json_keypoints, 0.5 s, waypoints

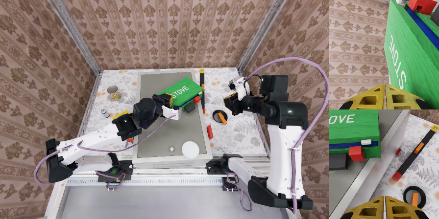R 227 -244 341, 62 41 -67, 54 -84 -1, 0. L 259 -8 321, 77 -60 -21, -31 -7 -95, 0. Camera -108 3 845, 50 3 -87, 0 -100 -3
{"right": {"points": [152.2, -292.3, 421.7, 221.1, -235.2, 341.1, 232.0, -252.0, 340.9]}, "left": {"points": [165.7, 64.0, 345.7, 255.5, -8.4, 311.2, 261.7, -7.1, 330.2]}}

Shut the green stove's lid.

{"right": {"points": [152.4, -292.5, 421.6, 221.1, -235.2, 341.1, 232.0, -252.0, 340.9]}, "left": {"points": [169.9, 59.9, 324.6, 260.8, -12.2, 292.4, 266.6, -10.6, 311.5]}}
